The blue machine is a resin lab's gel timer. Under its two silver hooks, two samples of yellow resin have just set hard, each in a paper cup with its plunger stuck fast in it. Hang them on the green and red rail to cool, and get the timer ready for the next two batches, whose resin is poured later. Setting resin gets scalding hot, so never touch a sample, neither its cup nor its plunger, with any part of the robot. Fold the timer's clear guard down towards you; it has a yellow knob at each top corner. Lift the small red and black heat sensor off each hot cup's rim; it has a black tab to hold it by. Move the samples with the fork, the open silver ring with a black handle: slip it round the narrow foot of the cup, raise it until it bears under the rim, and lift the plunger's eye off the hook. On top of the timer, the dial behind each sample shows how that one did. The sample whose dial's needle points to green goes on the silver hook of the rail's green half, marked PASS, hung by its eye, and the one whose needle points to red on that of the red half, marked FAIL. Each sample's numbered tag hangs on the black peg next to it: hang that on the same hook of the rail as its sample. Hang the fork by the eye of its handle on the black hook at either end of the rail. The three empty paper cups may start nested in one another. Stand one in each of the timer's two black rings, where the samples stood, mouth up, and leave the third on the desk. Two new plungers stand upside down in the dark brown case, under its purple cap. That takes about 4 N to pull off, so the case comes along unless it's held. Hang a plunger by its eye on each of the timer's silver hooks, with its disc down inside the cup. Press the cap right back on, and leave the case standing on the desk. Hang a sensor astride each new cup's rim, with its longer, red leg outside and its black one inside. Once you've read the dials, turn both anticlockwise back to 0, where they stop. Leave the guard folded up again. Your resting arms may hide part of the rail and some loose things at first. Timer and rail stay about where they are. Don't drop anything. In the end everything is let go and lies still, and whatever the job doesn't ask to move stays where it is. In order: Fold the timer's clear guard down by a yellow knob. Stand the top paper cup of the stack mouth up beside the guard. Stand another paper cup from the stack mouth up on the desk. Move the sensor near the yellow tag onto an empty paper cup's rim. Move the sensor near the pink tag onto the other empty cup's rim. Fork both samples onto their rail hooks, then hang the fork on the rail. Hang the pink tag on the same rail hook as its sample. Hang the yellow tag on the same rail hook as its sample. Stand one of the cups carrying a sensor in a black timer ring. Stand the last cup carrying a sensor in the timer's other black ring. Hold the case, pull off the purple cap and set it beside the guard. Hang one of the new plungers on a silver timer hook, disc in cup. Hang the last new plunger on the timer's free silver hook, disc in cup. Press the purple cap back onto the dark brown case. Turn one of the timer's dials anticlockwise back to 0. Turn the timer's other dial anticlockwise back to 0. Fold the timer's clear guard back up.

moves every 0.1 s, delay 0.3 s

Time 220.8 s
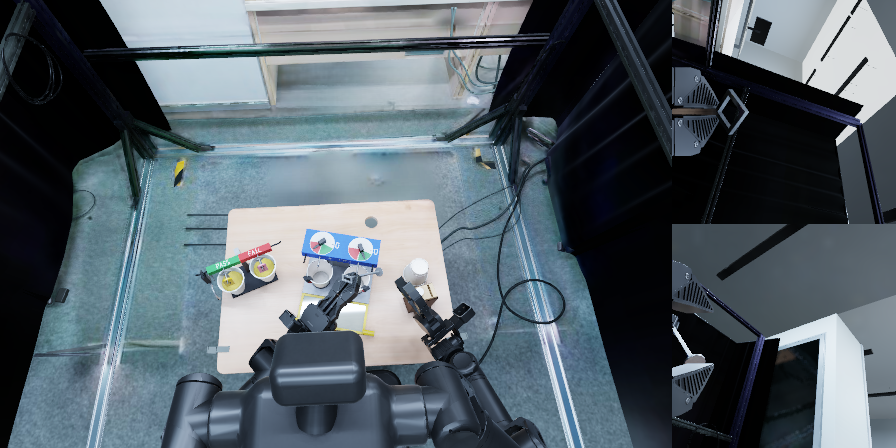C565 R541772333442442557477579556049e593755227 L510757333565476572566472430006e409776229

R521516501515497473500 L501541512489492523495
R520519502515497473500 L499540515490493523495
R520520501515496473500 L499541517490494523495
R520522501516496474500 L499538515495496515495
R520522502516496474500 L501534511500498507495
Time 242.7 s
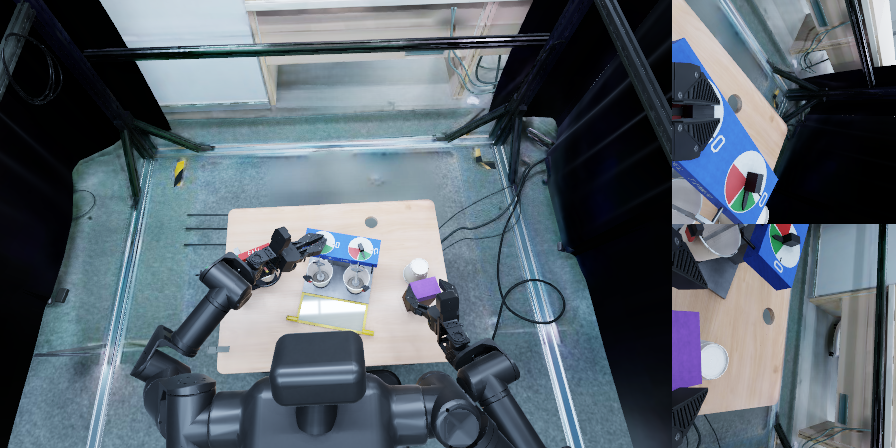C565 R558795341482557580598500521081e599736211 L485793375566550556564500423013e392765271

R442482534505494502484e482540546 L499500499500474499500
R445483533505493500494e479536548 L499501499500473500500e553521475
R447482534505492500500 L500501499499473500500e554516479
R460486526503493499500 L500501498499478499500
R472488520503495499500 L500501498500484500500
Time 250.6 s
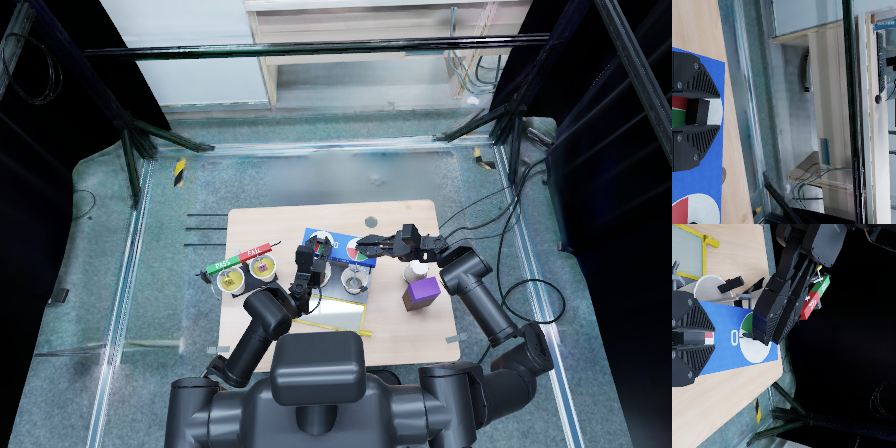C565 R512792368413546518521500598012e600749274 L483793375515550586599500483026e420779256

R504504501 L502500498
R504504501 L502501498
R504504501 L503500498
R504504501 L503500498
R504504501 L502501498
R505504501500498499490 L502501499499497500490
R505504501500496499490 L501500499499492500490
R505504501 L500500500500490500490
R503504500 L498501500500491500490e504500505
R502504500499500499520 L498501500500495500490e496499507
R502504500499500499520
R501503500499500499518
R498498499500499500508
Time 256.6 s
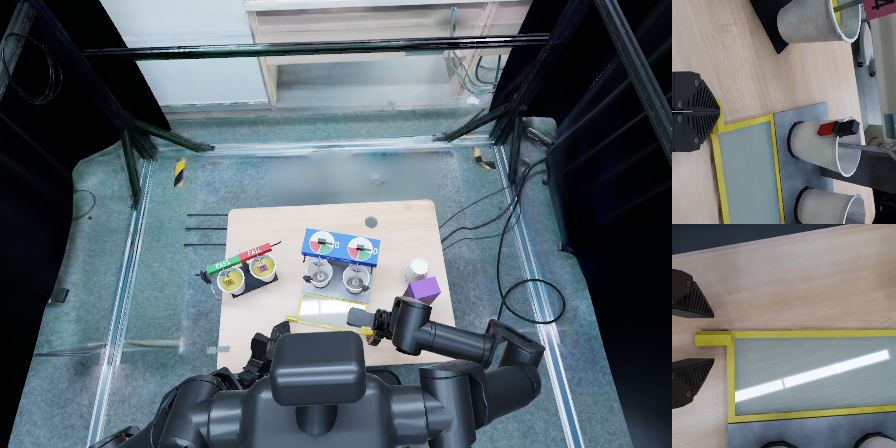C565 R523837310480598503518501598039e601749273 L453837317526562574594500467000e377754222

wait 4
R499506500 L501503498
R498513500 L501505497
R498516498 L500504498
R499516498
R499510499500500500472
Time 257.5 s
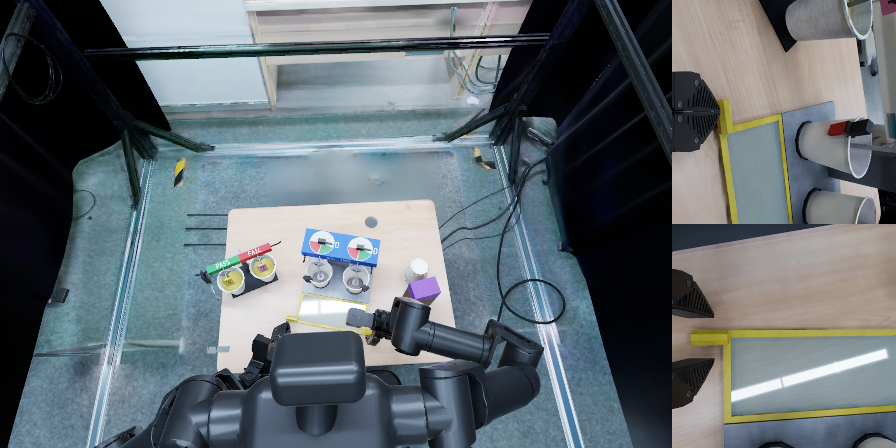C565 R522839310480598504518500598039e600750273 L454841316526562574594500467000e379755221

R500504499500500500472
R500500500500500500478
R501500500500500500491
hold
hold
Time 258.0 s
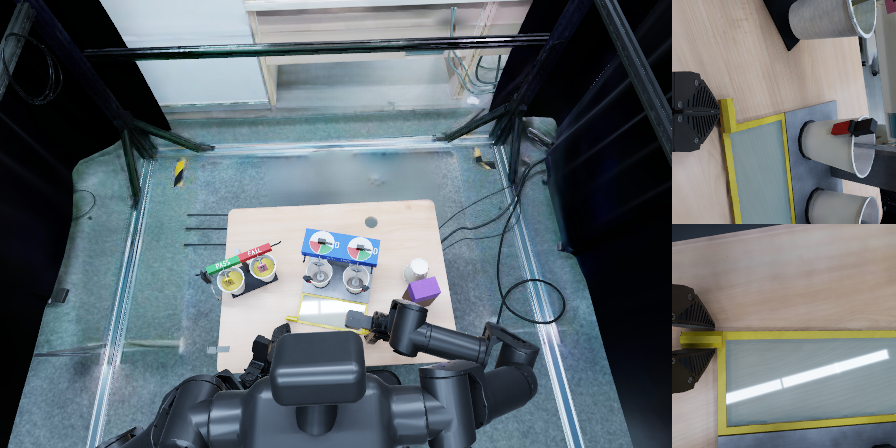C565 R521844310480598504518500598018e599751273 L454841316526562574594500467000e379755221

hold
R500500499500500500506
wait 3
R500495499494500501500
R501490500488500502500
R502486504485500503500
R502485507485500503500
R502485508484500503500
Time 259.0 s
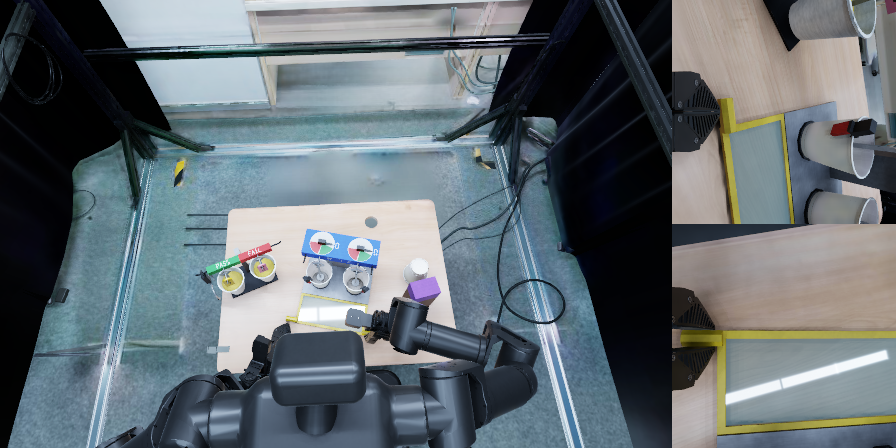C565 R521843309478598498518506598016e599750274 L454841316526562574594500467000e379755221

R502485509484500503500
R501487509486500502500
R501489509489500502500
R500494507495500501520 L502500510
R500498505499501500520 L504500519
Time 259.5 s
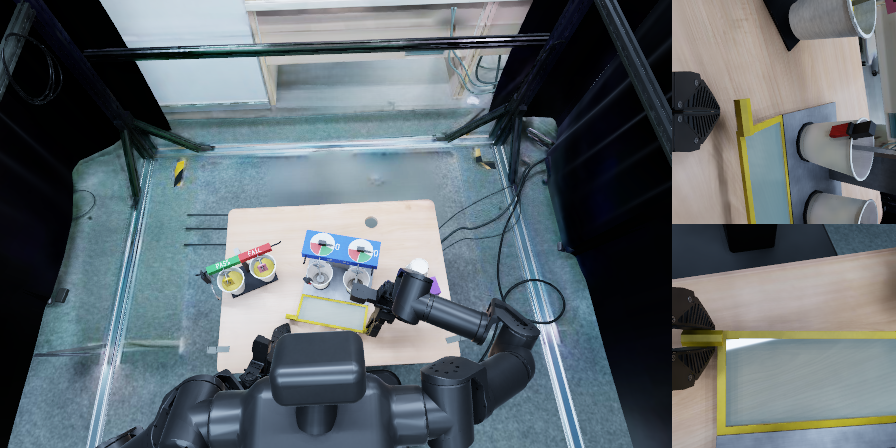C565 R522836310473591470516536592016e598746284 L454841316526562574594500467000e379756221

R499499503500500500516 L505499524
R499499502500500500506 L504499523
R505488506 L502491519498499501500
R512478510 L501482515496500502500
R517459513 L502473517495500502500
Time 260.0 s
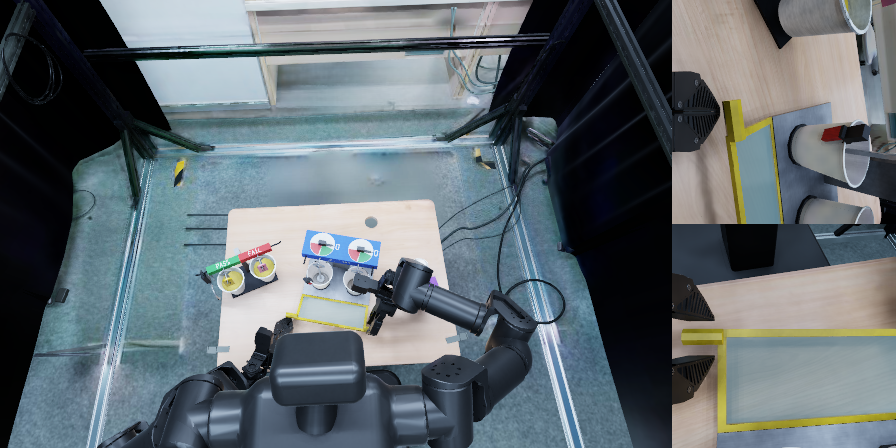C565 R522834312472588462516543589034e597743288 L455842322526562574594500467000e381758224

R519446511 L502469520495500502500
R523443510 L503469523492500503500
R529447508 L503472524489500505500
R528464506 L504474529488500505500
R525478506 L503478529487500505500e533528544
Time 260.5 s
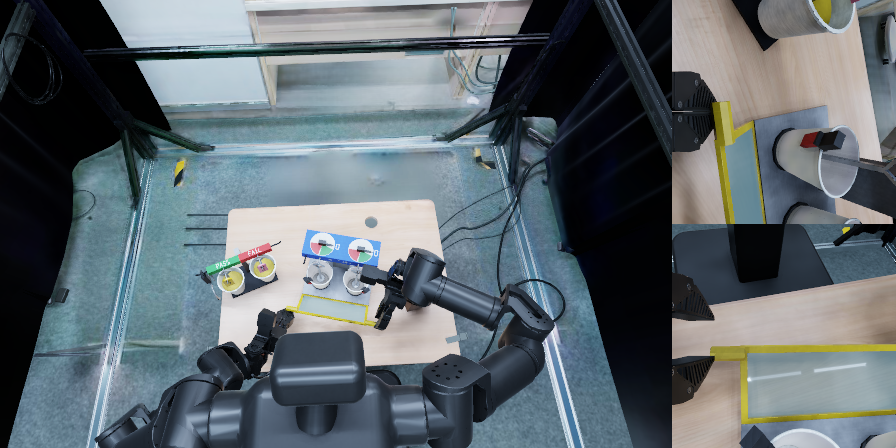C565 R529817314472588461516544588035e602735288 L456835328523573565594499467000e380760232

R514491502 L502484530489500505500e537525545
R505496503 L502488530490499504500
R499499502e501494502 L501493526493499503500
R499499501e501494502 L500495524496499502500e507498534
R502499503 L499498513e497495520
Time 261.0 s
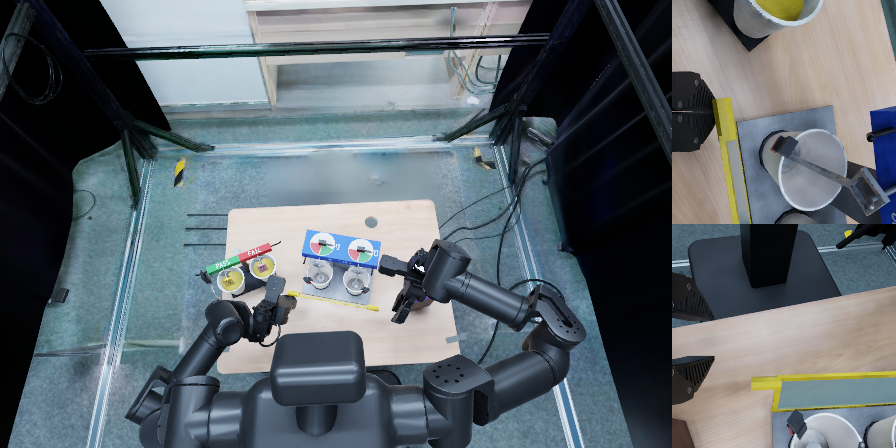C565 R539804315472588462516543589035e610724285 L458828337516589543594499466000e390769250

R502499502 L498499506
R501499502
R501499502
hold
hold
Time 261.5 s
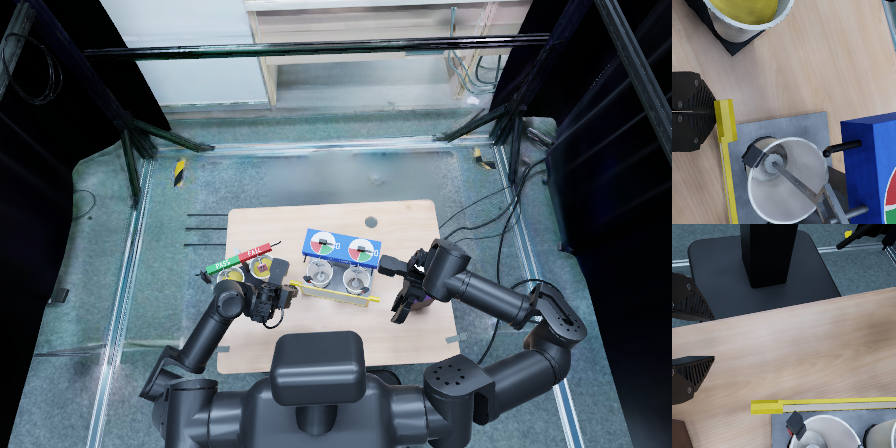C565 R539804315472588462516543589035e610723285 L458826344514592538594499467000e395770261

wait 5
L498497488500500500514
L496494476500500500507
L491487465500500500524
L488479463500500500520e471486476
L488480469500500500530e471483483
L490485475500501501520
L496492485499501500513
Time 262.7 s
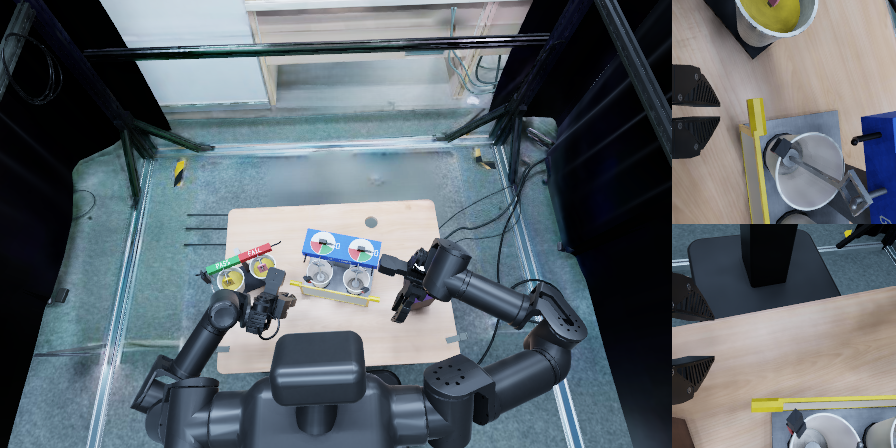C565 R539804316472589463516543589035e610723285 L456821334514591538595499468015e391769255

L499498495500500500505
hold
L501501498
L501501498
hold
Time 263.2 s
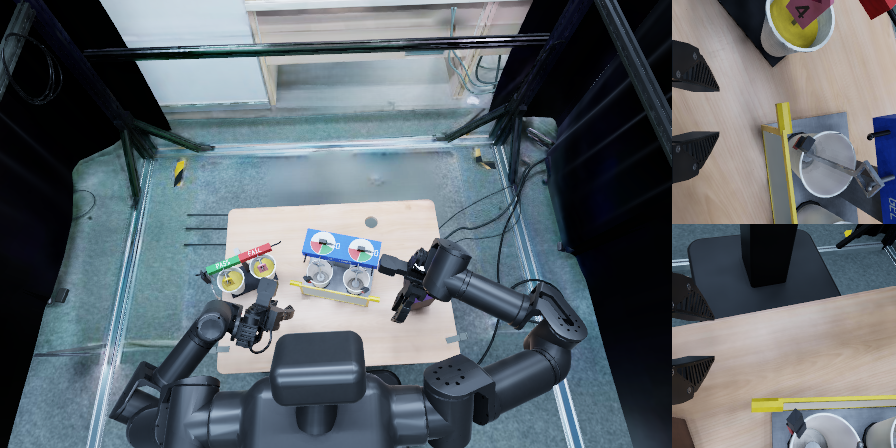C565 R539804316472589463516543589035e610723285 L452816326513591539594500467039e383764250

hold
hold
hold
hold
hold
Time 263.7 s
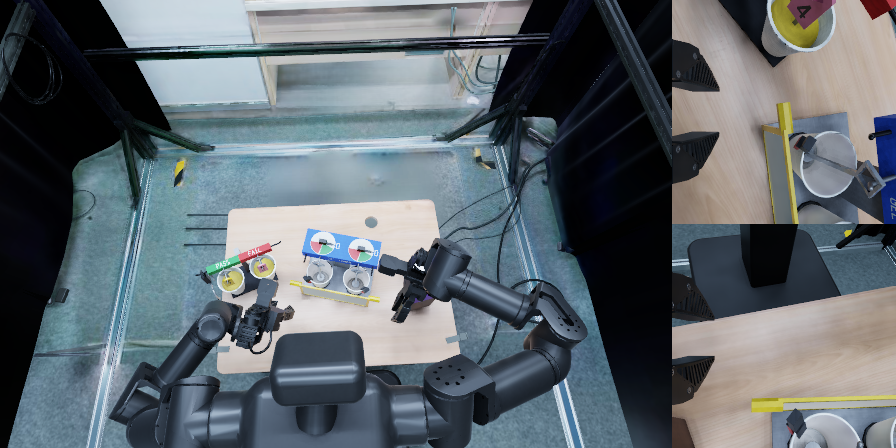C565 R539804316472589463516543589035e610723285 L452816326513591539595500467040e383764249

hold
hold
hold
hold
hold
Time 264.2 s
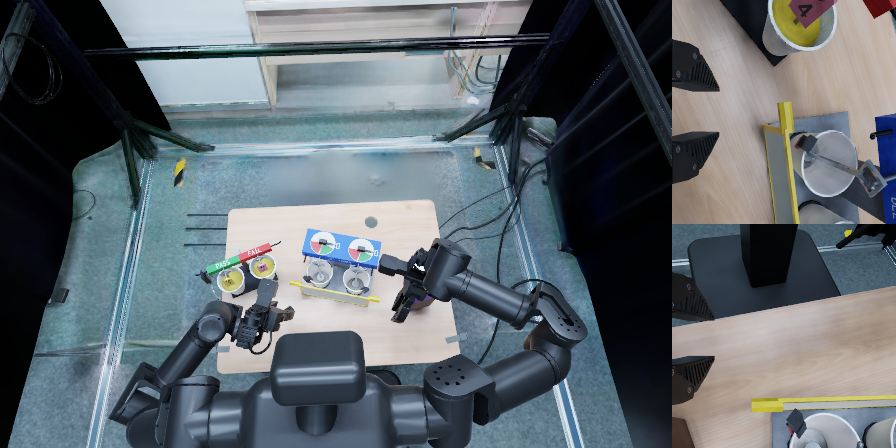C565 R539804316472589463516543589035e610723285 L452816326513591538595500467040e383764249

hold
hold
hold
hold
hold
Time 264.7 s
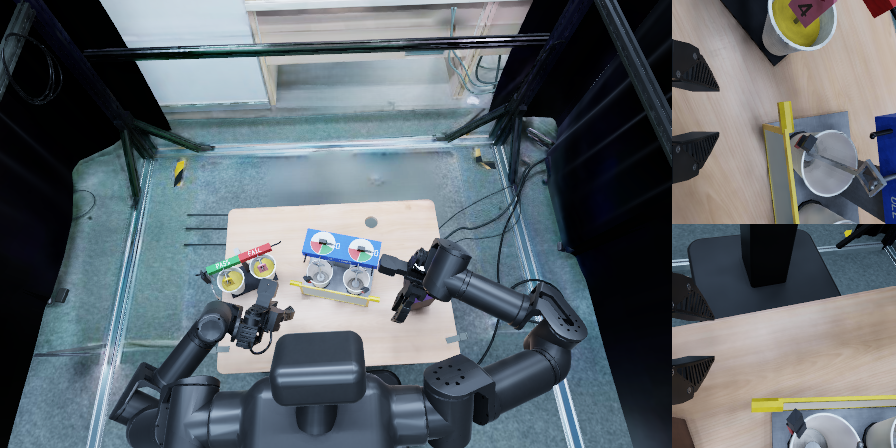C565 R539804316472589463516543589035e610723285 L453816326513591538595500467040e383764249

done
